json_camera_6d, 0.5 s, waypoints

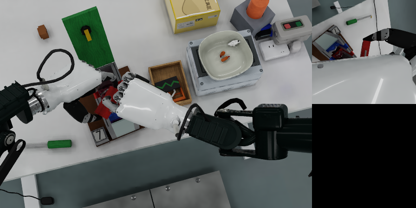R -81 -5 826, -65 10 75, -74 -32 -59, 33, tips -27 122 160, -32 177 178, -33 125 126, -53 131 115, -72 137 105. L -105 -8 854, 61 43 67, 50 -86 10, 62, tips 28 99 193, 29 196 203, 39 130 153, 60 135 147, 81 139 140. Camera 1118, 0 -29 -96
{"right": {"position": [-0.081, -0.005, 0.826], "rotation": [-0.177, 0.943, -0.282, -0.739, -0.317, -0.594], "gripper": 0.033, "thumb": [-0.027, 0.122, 0.160], "index": [-0.032, 0.177, 0.178], "middle": [-0.033, 0.125, 0.126], "ring": [-0.053, 0.131, 0.115], "little": [-0.072, 0.137, 0.105]}, "left": {"position": [-0.105, -0.008, 0.854], "rotation": [-0.618, -0.278, 0.736, 0.501, -0.860, 0.096], "gripper": 0.062, "thumb": [0.028, 0.099, 0.193], "index": [0.029, 0.196, 0.203], "middle": [0.039, 0.130, 0.153], "ring": [0.060, 0.135, 0.147], "little": [0.081, 0.139, 0.140]}}

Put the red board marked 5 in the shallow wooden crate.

{"right": {"position": [-0.095, -0.001, 0.841], "rotation": [-0.184, 0.939, -0.292, -0.734, -0.329, -0.594], "gripper": 0.038, "thumb": [-0.027, 0.123, 0.160], "index": [-0.032, 0.177, 0.178], "middle": [-0.033, 0.125, 0.126], "ring": [-0.053, 0.131, 0.115], "little": [-0.072, 0.137, 0.105]}, "left": {"position": [-0.105, -0.008, 0.854], "rotation": [-0.618, -0.279, 0.735, 0.501, -0.860, 0.095], "gripper": 0.048, "thumb": [0.028, 0.099, 0.193], "index": [0.029, 0.196, 0.203], "middle": [0.039, 0.130, 0.153], "ring": [0.060, 0.135, 0.147], "little": [0.081, 0.139, 0.140]}}
